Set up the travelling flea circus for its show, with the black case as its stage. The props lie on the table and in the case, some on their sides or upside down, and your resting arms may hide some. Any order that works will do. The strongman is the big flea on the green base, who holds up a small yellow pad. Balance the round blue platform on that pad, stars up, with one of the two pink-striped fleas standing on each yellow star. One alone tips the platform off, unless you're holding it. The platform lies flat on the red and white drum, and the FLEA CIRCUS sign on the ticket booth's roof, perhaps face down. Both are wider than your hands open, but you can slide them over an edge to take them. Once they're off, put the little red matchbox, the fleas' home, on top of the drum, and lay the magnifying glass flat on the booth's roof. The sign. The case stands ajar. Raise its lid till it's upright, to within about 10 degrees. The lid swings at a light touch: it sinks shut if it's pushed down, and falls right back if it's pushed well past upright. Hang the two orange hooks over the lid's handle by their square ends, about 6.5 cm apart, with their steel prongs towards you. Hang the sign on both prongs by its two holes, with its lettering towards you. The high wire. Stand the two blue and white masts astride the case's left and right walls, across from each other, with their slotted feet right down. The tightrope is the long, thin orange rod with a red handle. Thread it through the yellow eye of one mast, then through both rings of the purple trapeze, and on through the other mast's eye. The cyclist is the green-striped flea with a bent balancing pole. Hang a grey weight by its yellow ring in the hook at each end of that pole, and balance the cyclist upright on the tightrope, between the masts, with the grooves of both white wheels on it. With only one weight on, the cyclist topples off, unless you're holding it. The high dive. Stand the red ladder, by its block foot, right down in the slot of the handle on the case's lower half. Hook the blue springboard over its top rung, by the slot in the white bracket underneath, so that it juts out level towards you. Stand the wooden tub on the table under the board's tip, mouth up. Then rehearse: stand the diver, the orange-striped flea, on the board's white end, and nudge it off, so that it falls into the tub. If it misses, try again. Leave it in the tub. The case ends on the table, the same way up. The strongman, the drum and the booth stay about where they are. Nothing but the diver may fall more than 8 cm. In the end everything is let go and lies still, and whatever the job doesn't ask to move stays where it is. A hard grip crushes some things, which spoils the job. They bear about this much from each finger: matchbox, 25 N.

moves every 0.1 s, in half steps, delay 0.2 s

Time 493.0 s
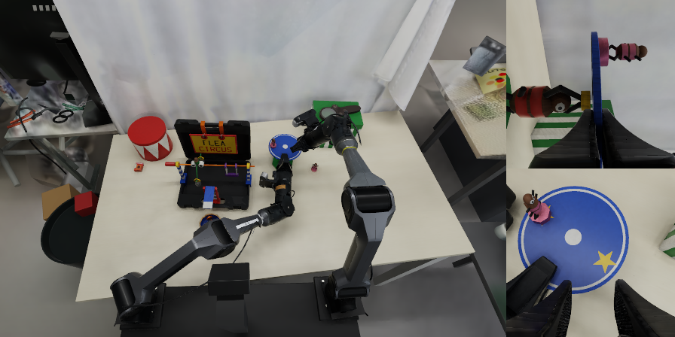C558 R546695399474588540584500555033 L530710398510500600500400500005

R558534493502478502500
R552540493500480502500
R548556495498480502500
R544566494498480502500
R538566496498480502500
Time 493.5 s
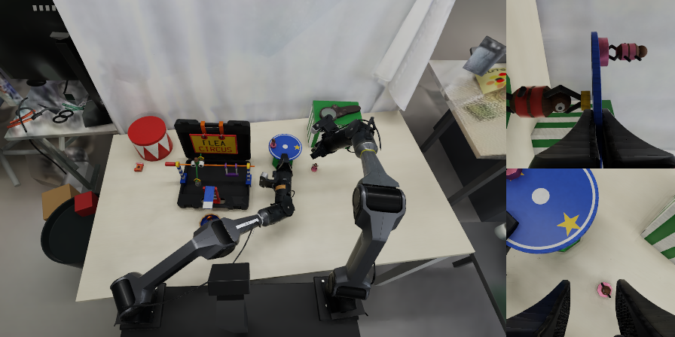C558 R560700398469587539577498564034 L530710398510500600500400500005

R524562499498486502500
R512556503500490504500
R504550504500494504500
R504542508
R503534510502498502500
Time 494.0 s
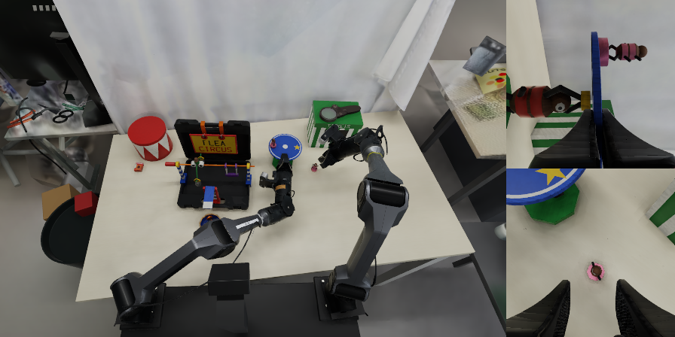C558 R567711397465587534569500572034 L530710398510500600500400500005

R503530510
R502522508
R500522508
R498522508
R497524510
